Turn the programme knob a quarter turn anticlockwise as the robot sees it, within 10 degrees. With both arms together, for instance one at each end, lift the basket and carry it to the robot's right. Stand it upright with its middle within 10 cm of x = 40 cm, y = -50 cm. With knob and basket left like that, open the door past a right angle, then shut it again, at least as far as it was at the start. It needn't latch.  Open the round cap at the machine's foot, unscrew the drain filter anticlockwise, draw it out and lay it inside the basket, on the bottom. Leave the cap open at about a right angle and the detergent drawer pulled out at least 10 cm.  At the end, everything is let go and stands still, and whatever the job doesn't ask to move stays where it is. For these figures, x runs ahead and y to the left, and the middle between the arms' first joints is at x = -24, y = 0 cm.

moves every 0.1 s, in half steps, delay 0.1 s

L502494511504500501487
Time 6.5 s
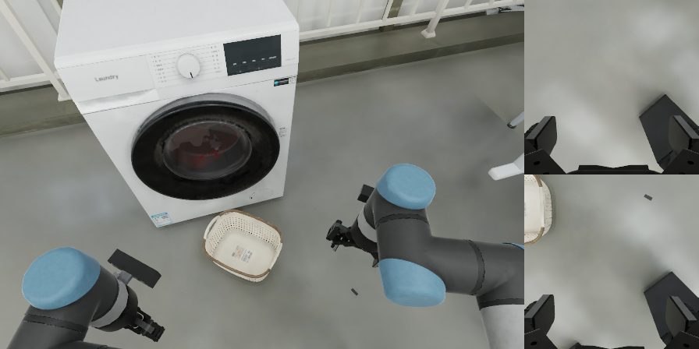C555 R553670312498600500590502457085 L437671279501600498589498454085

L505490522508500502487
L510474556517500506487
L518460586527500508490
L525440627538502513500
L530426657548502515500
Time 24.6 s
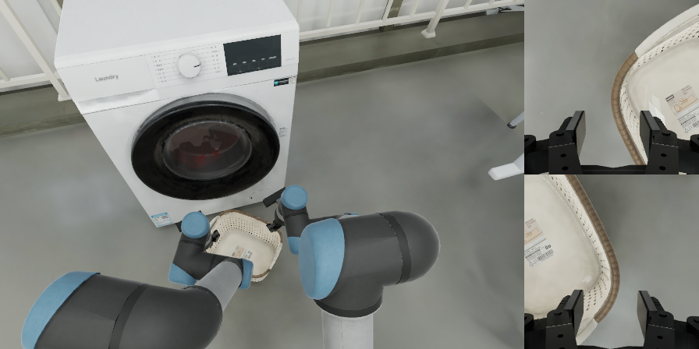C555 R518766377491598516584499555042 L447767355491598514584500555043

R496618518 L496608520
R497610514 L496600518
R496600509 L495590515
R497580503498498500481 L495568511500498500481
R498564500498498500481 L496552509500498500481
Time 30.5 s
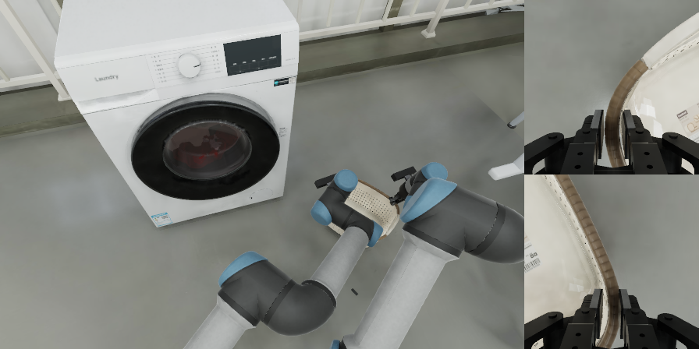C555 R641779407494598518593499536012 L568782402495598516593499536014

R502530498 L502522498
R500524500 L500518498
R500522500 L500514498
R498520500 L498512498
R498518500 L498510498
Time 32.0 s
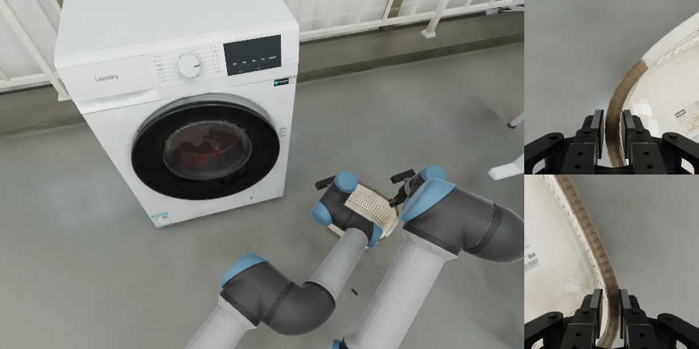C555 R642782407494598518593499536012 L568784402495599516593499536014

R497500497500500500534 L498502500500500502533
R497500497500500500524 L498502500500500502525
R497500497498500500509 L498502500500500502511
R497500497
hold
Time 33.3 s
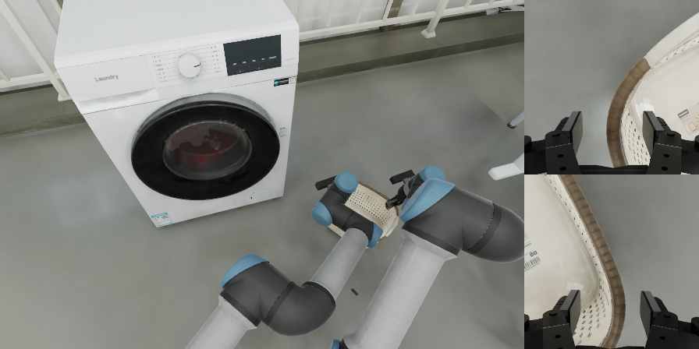C555 R641783407494598517593500536047 L568784402494599516594500535047

R502424490 L499428487
R495384485 L488388481
R489352477 L477358474
R471328475504498501500 L454334467502502498500
R455312471506496501500 L433320460505504497500
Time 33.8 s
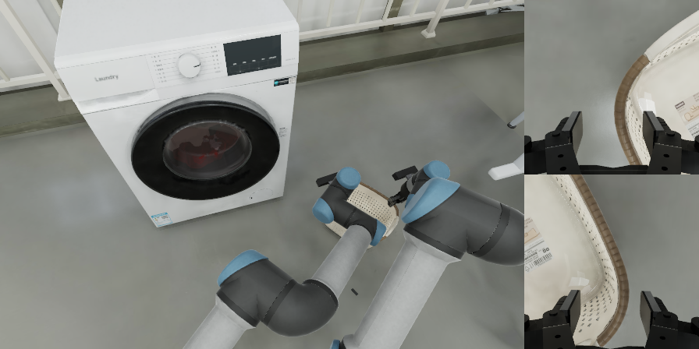C555 R639767404494598517593500536047 L565768399494599516594500535047

R429312478509490506538 L400322451509510496460
R409318484510484508538 L373326445511514496460
R387332493513478513538 L343340440517522496460
R372344502516472518538 L322352435520528494490
R361352506518470520524 L306362432524532493466
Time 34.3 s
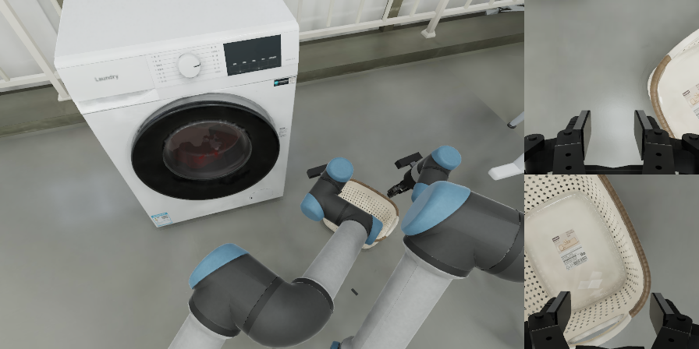C555 R625742402487597520590503544080 L547744391497598522596497526014

R354356510520468521509 L297370428526534494479
R352360510522466521500 L293372427526536494493
R350360511522466521500 L292374424526536494493
R350360511522464521500 L292376424526536494500
R350360511522464521500 L292376424526536492500
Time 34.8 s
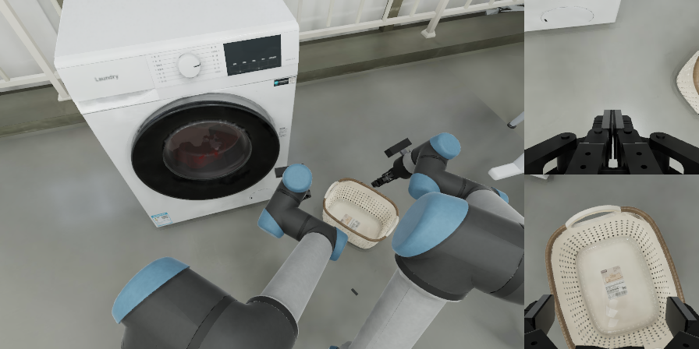C555 R605724403473593526582508557085 L520727381505594533599492509001

R350362511521464523500 L292376424528536492500
R350362511521464523500 L294376425528536492499
R350360511521466523500 L294376423528536492499
R350358511522466521500 L294376423528536494499
R352356512522466521500 L294376423528536494499
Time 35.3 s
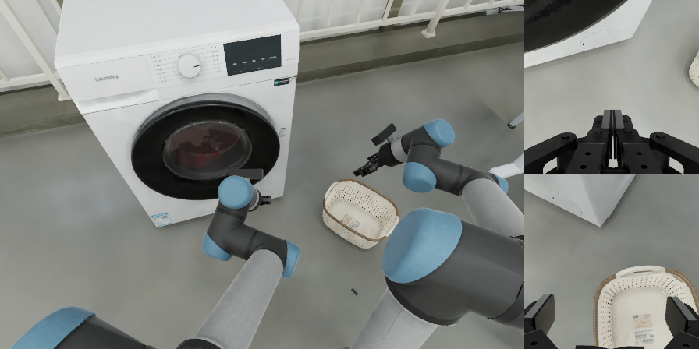C555 R582706404457586528568511572085 L489709371516589544599488489001

R352356512522466521500 L294376423528536494499
R352356512524464522500 L294376423528536494499
R350356511524464522500 L294376423528536494499
R350356511524464522500 L296376421528536494499
R350356511523464524500 L296376421526538494499
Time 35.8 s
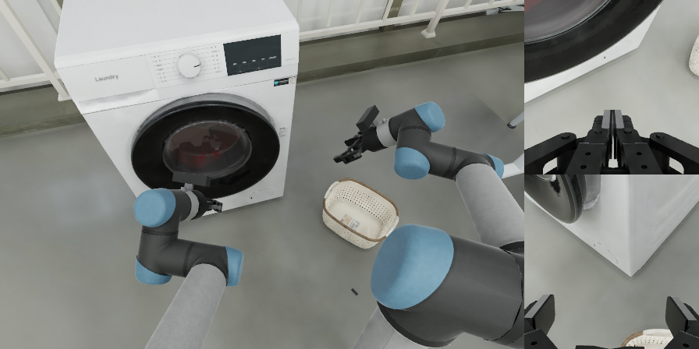C555 R560687406442577527553510584085 L458691360528581551594488469001

R350356511521466523500 L297376419526538494499
R350356509521466523500 L297376419526538494499
R350356509522466521500 L296374421528536492499
R350356509524466522500 L296374421528536492499
R354368510522468521500 L296372421528536492499
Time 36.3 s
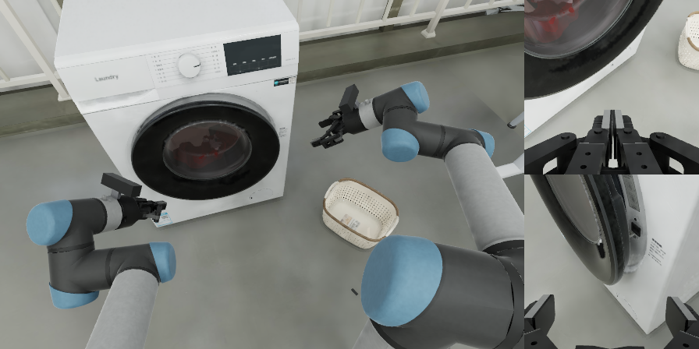C555 R537667407429567523536507593085 L428674349541573554586490449001

R359382509520470521500 L294372421528536492499
R368420513515476516500 L294370421528536492499
R378456515511480513500 L294372421528536492499
R396490516508486508500 L308380426528532494499
R412514517505492505500 L321388429526530494499
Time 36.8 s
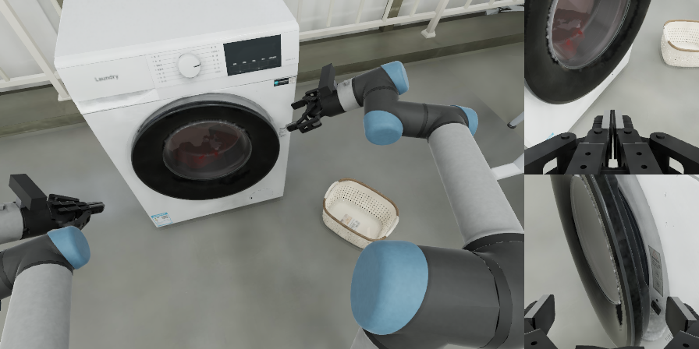C555 R517654409421559518523501597085 L397655338554564554574495432001

R437520515503496503500 L357410443522524495499
R456520513 L387430454517518496499
R473516510 L427454469511512496499
R484512507 L455472482507506497499
R493510505 L476486488
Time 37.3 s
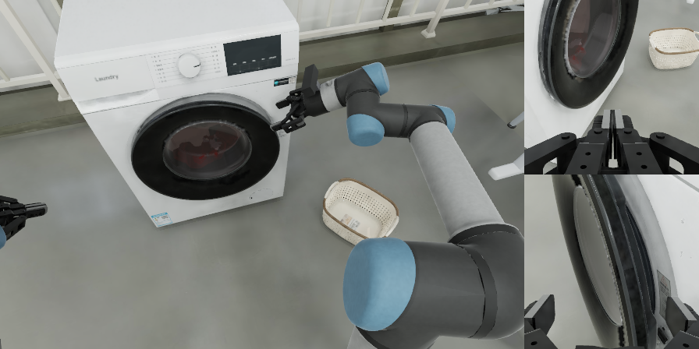C555 R509656410420558517521500598085 L380644331562558553566500425001

R497508503 L487492493
R499508504 L493496496
R500506502 L497498497
R500504502
hold
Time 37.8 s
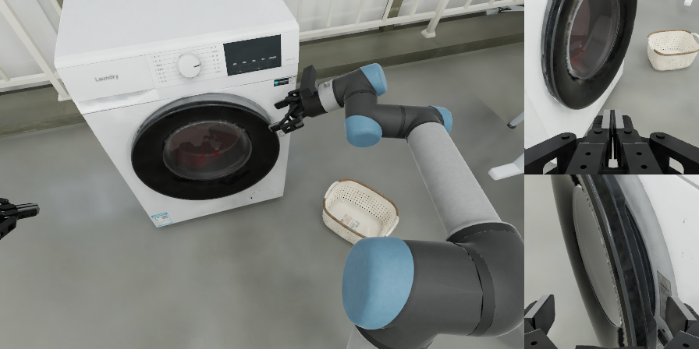C555 R509656411420558517521500598085 L378643330562557554565500424001

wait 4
R496504501
R489508502
R474518506
R459530509
R451536509
